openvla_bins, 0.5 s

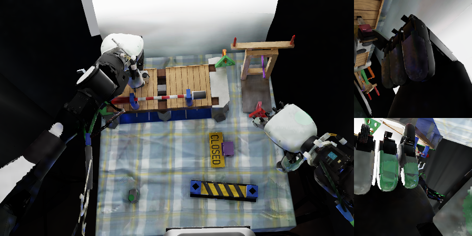R 226 59 857, -53 39 75, 47 87 -13, 95, tips 46 138 67, 53 16 78, 29 84 -6, 46 77 -14, 60 74 -27. L -98 -110 920, 50 39 78, 0 -90 44, 19, tips 26 -92 77, 28 -51 82, 19 -76 9, 36 -75 -1, 51 -74 -12. Camera 924, -6 -36 -93

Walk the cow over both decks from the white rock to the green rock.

128 128 128 128 128 128 255 128 128 128 128 128 128 128 128 128 128 128 128 128 128 128 79 137 129 128 128 128 0 128 128 128 128 128 128 128 128 128 128 128 128 128 128 128
